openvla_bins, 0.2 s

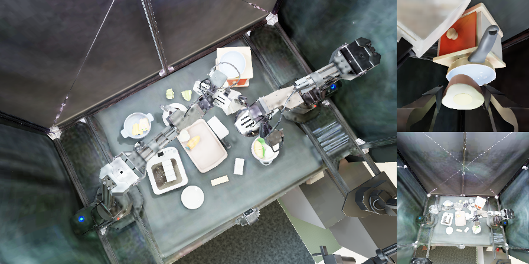R 193 -42 925, 1 17 99, 86 -51 8, 24. L 93 -188 990, 47 -55 69, -83 -53 14, 46. Camera 1127, 0 -19 -98

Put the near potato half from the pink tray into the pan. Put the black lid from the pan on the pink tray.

113 141 137 128 127 123 0 134 110 125 139 133 137 0
